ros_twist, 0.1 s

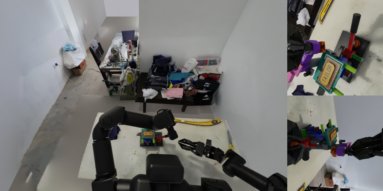R 346 -170 169, 37 89 -28, 92 -39 -1, 8. L 449 2 244, 34 20 -92, -50 87 0, 10. Camera -62 75 1182, 63 3 -77, 7 -100 1

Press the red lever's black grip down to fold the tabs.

right_twist: {linear: {x: 0.000, y: 0.000, z: 0.000}, angular: {x: 0.00, y: 0.00, z: 0.00}}
right_gripper: {position: 0.008}
left_twist: {linear: {x: 0.017, y: -0.002, z: 0.000}, angular: {x: -0.01, y: -0.02, z: 0.11}}
left_gripper: {position: 0.000}
